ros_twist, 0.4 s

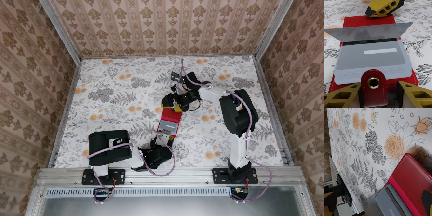R 331 -9 70, -10 78 -61, 19 -59 -79, 94. L 191 10 19, 85 -34 -41, -38 -93 -2, 35. Camera -166 -1 954, 49 3 -87, 0 -100 -3

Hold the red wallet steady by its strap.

right_twist: {linear: {x: 0.000, y: 0.001, z: -0.001}, angular: {x: 0.00, y: 0.00, z: 0.00}}
right_gripper: {position: 0.094}
left_twist: {linear: {x: 0.002, y: -0.002, z: -0.008}, angular: {x: 0.02, y: 0.06, z: 0.01}}
left_gripper: {position: 0.036}
